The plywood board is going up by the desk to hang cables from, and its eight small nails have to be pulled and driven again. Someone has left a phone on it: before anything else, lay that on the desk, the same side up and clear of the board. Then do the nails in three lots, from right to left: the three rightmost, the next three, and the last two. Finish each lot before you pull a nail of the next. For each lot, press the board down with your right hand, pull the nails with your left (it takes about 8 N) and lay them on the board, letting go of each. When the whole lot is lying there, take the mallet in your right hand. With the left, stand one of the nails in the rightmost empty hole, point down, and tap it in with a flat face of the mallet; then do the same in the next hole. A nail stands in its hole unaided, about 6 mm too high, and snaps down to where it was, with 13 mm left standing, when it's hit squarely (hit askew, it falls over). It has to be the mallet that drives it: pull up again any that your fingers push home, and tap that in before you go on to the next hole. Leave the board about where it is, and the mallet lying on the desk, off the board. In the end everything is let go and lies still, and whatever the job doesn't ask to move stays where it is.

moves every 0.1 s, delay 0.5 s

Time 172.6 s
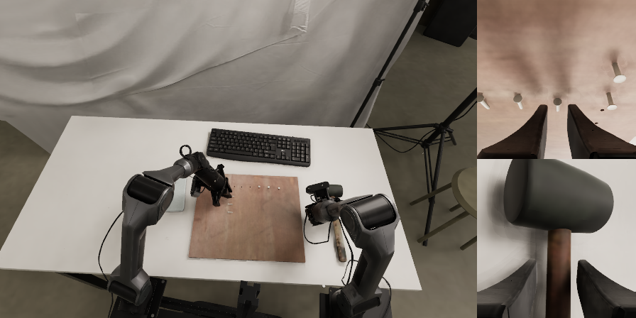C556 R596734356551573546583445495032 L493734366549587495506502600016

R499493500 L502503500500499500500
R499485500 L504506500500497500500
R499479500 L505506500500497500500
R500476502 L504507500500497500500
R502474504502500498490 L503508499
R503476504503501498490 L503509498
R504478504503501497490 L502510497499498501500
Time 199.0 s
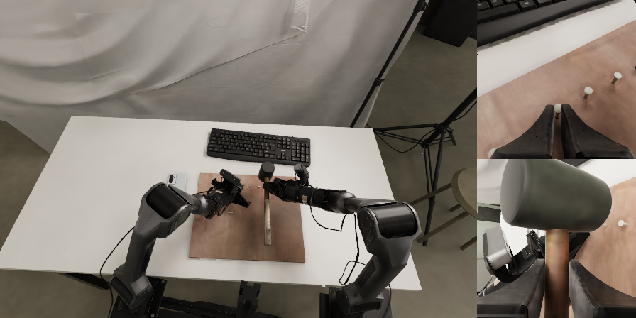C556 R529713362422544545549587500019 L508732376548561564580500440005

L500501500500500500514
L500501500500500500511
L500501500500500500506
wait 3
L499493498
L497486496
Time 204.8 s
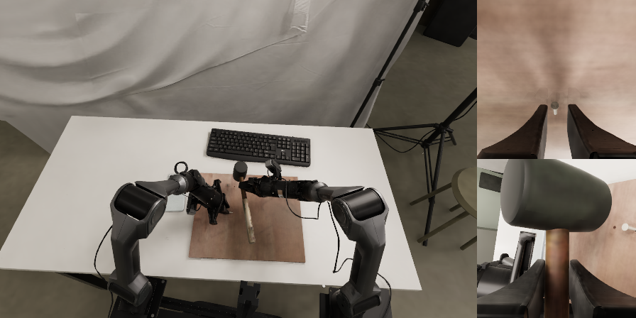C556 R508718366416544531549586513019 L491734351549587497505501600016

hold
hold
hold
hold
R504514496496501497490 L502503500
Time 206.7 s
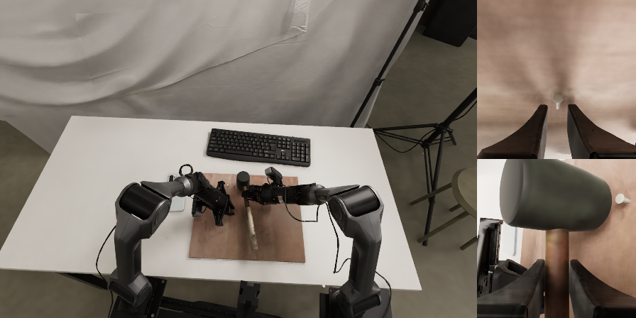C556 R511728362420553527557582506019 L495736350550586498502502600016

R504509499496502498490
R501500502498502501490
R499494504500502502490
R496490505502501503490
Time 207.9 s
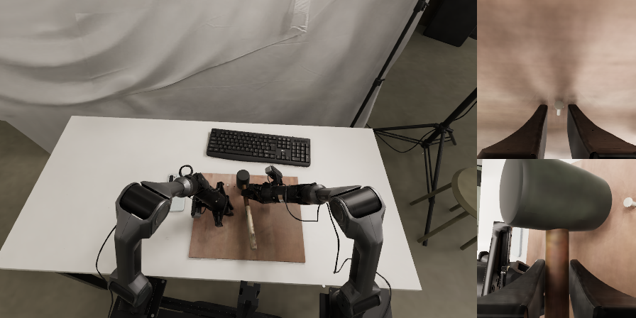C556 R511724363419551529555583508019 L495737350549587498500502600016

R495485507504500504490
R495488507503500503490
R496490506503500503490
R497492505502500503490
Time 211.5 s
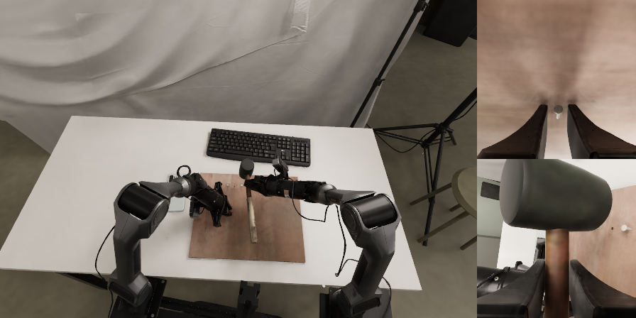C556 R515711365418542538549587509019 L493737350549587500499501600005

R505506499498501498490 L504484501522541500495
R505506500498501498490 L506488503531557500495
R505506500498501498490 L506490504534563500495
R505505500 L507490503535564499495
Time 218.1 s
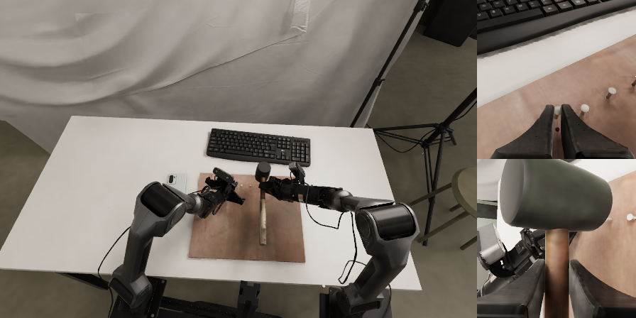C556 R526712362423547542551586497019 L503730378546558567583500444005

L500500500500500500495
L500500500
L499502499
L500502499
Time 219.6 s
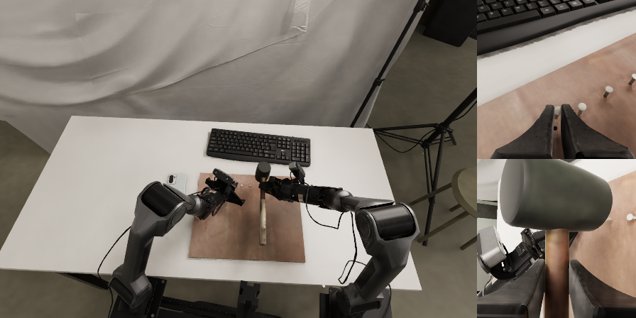C556 R526712362423547542551586497019 L503730377547557567582500443005

hold
hold
hold
L498501498
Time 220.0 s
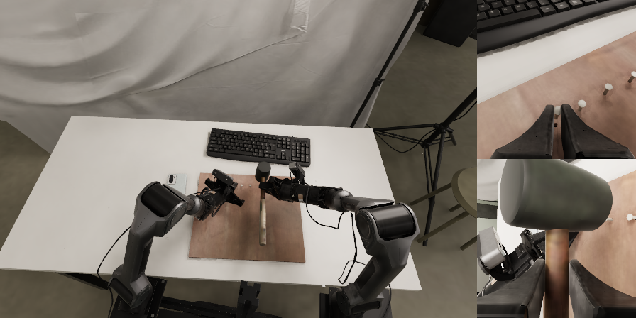C556 R526712362423547542551586497019 L502730376547557567582500443005

L496503496
L496503496501499500495
L498503498
L499505499
L500506500
L500507501
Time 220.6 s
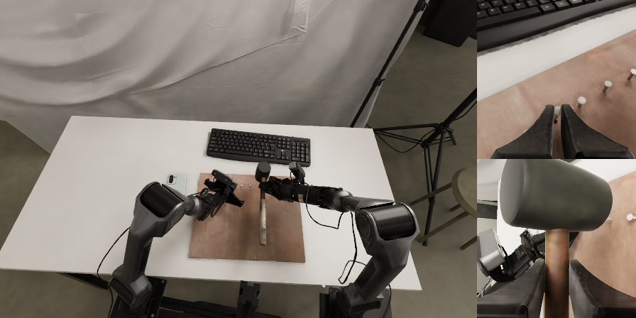C556 R526712362423547542551586497019 L502730375547558567582500443005

L500507502
L500508502
L501509502
L501510502
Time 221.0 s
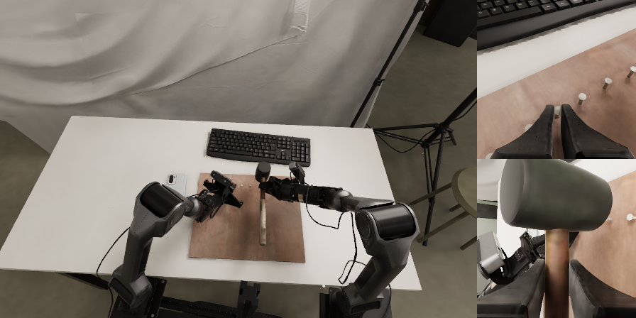C556 R526712362423547542551586497019 L501730375547557568582500443005

L500510503
L500510502
L500510502
L500500500500500500495
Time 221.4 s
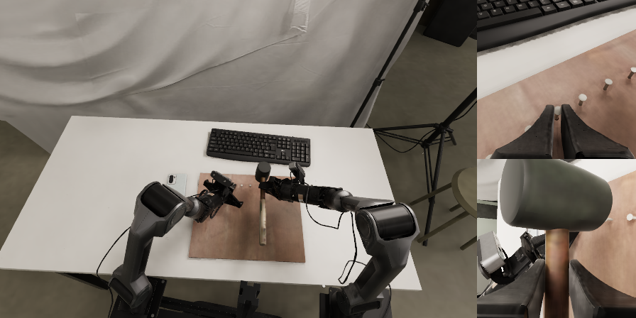C556 R526712362423547542551586497019 L501731375547556568582500443005

hold
hold
L501502499
L501502499500500500514
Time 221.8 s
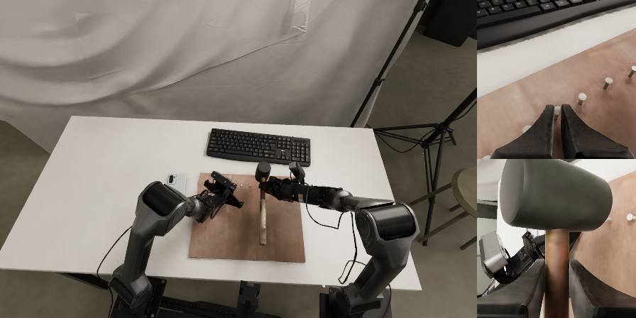C556 R526712362423547542551586497019 L502731376547556568582500443005

L501501500500500500509
hold
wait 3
L498494498
L497487496
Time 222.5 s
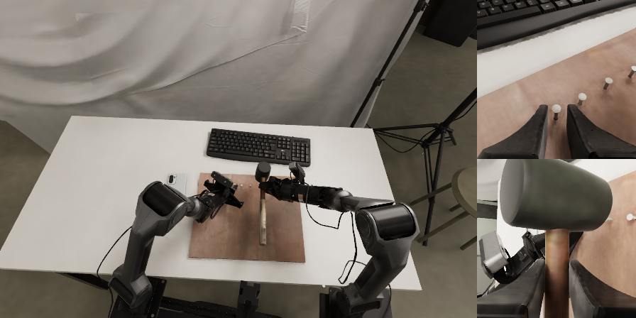C556 R526712362423547542551586497019 L502731376547556568582500443014

L496473495
L497462495
L498471497
L485484505499497501500
L472495514499493501500
L469497516500492501500
R486500503501497500490 L466497517500491500500
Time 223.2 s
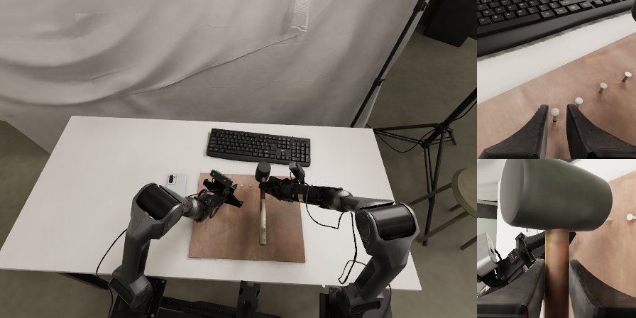C556 R526712362423547542551586497019 L501724374547555568582500443014

R472499507503493501490 L464496518500490500500
R469498508504493501490 L467496516500491500500
R464496507504492502490 L465496515501491500500
R461496506505491502490 L463495515501491500500
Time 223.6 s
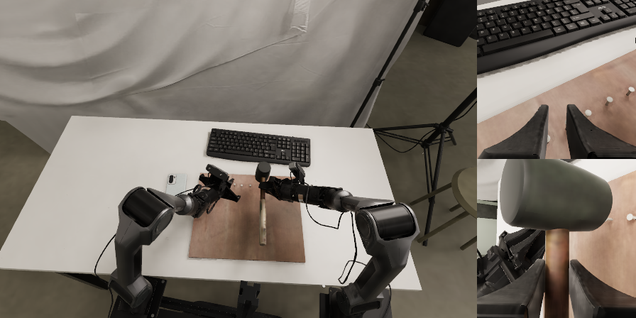C556 R526712362423547542551586497019 L495720378543556571585501448014

R465495507505492502490 L466495514501491500500
R467495505504493502490 L479496509501495500500
R471495503504494502490 L490496504
R474495502504495502490 L496497501
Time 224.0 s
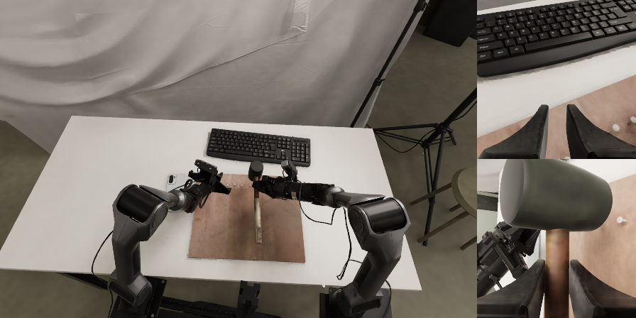C556 R516714364419546536551586503019 L484720385535556576591501458014

R477495502503496502490 L498497501
R481495502503496502490 L498497501
R487494503503498501490 L498497501
R492497502 L498497501
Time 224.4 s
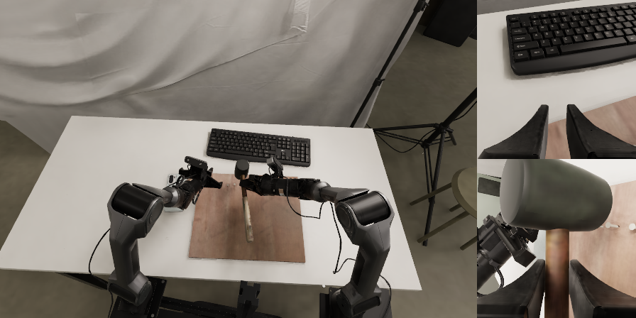C556 R507714366416544531549587510019 L477719387530555578593501463014

R497500501501500500490 L499497500
R499502501500500499490
R499504501
R500505501499501498490
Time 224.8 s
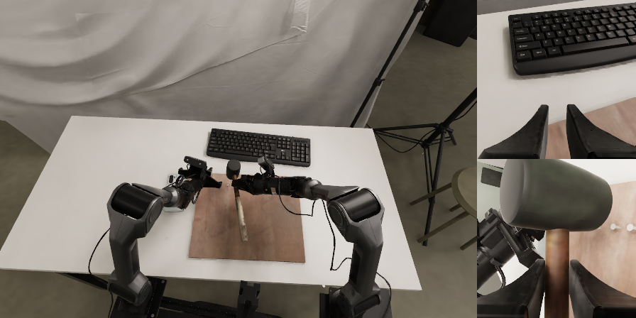C556 R501715366414543528548587513019 L477719388530555578593501464014

R500503501
hold
R498499500
R498498500
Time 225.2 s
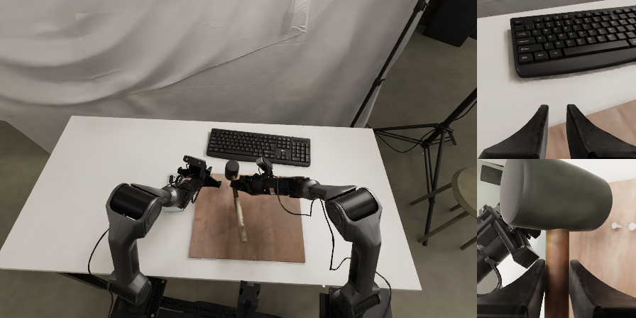C556 R501717366415544528549586513019 L477718388530555578593501464014

R498498500
R499498500
R499498500
R499498500
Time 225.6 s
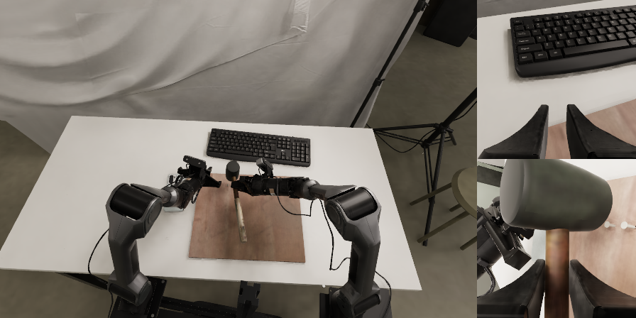C556 R502718366416546528550586511019 L477719388530555578593501464014

R499498501
R500498501
R500498501
hold
R504513497497500497490
R508528494495501494490
R509530494494501493490
R512538490492501491490
R514543486491501490490
R516547483490501489490
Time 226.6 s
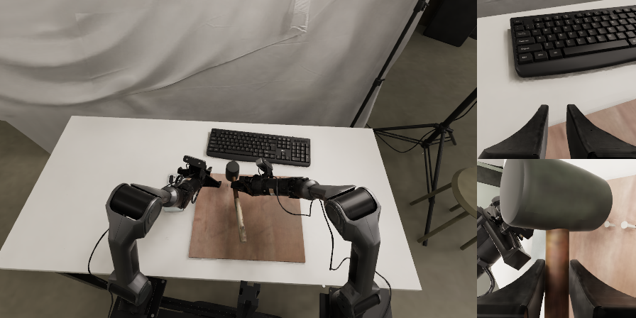C556 R502719366416547528551585511019 L477719388530555578593501464014

R513536486492501492490
R518547482489502489490
R524560477486503486490
R529570472484503483490
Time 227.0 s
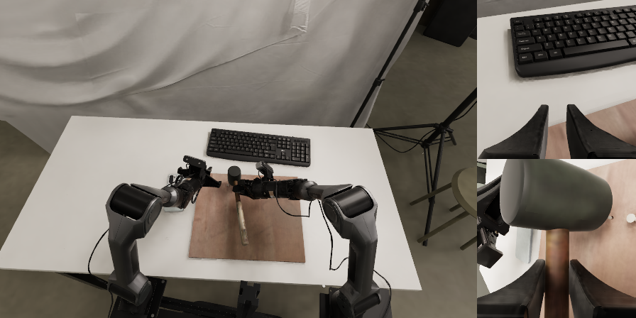C556 R504726364420554526557582506019 L477719388530555578593501464014

R527567473484503484490
R526560475485504485490
R526559475485504485490
R517540483489503490490
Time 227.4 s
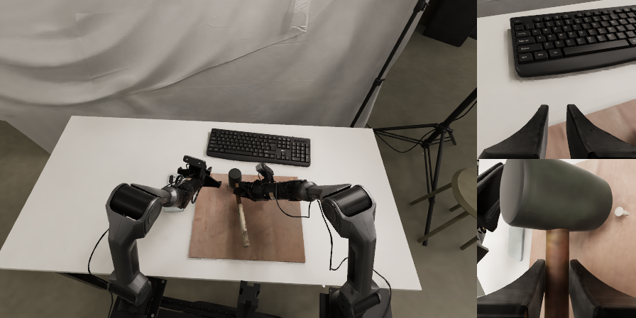C556 R504727364420554525557582507019 L477719388530555578593501464014

R509520491493503495490
R503502497497502500490
R497485502501501504490
R493472505504500507490
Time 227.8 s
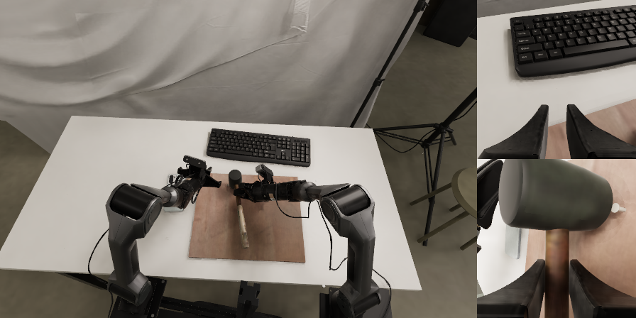C556 R504728363420554525557582507019 L477719388530555578593501464014

R489458507507499510490
R490464506506499509490
R493476503504499507490
R497489500502500504490
R499495499
R499496499
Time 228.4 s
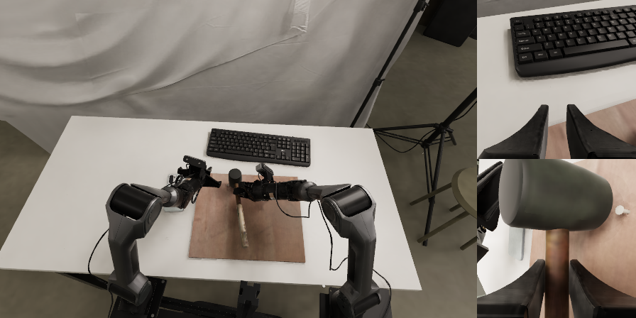C556 R503724365418551526555583509019 L477719388530555578593501464014

R499496499
R500497498
R500498498
hold
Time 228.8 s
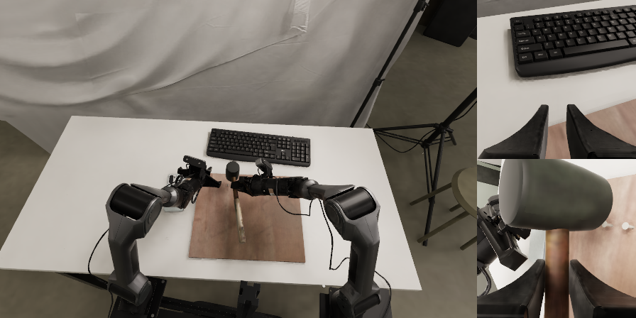C556 R501718366416546528551585512019 L477719388530555578593501464014

hold
hold
hold
R509497500504501493490
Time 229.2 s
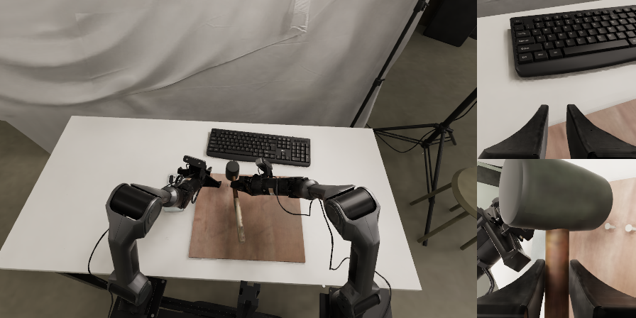C556 R501718366415545528550586512019 L477719388530555578593501464014

R517494500509503487490
R524495501511505484490 L511506491498503500500
R527498501510505484490 L522511482497506501500
R528501501509505484490 L530516476496509501500
R521504501506504488490 L525512481497507501500
R523503501506504488490 L524512482497507501500
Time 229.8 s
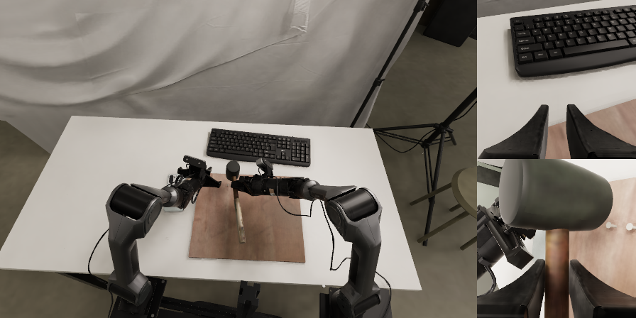C556 R504715366419549532555582516019 L477719388530555578593501464014

R527502501506505487490 L528515479497508501500
R532501501507506485490 L531518475496509501500
R525503502506505488490 L523516481497507501500
R531503503506506487490 L513515493498503500500
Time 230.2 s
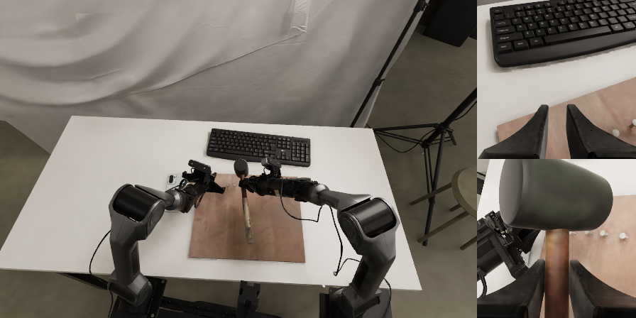C556 R511713365427555540566573519019 L483722381535558574590501457014

R540503503507508485490 L507516503
R539502504507508485490 L506514506
R544503505507509484490 L506507507
R548503505507510483490 L505501507
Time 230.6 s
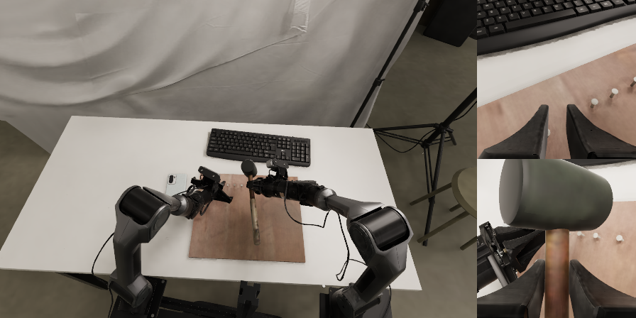C556 R518711364435561546574564521019 L492726374541561568585501448014

R545503504507509484490 L504499506
R548504505506510483490 L504499505
R551505505506510481490 L504499504
R549504505505511483490 L504500504
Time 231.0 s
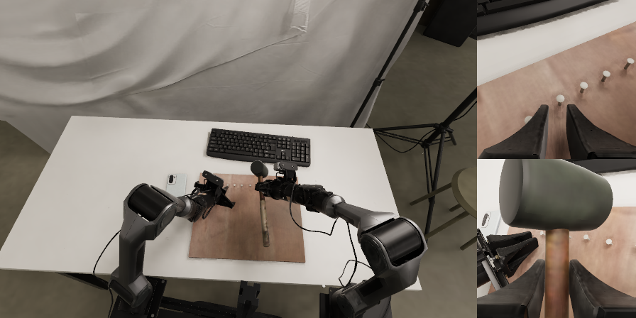C556 R528710363446565553582553519019 L493730373540563566585501447014

R550505505504511482490 L503499504
R553505505504512482490 L502499503
R549504504503511483490
R552505505502512480490
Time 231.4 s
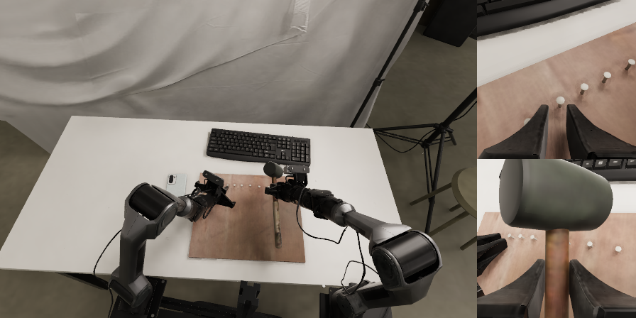C556 R541710361460568561591539516019 L493730374541563566585501447014

R554506504500513479490
R549507502499511481490
R551510500498511481490
R553512499497511479490
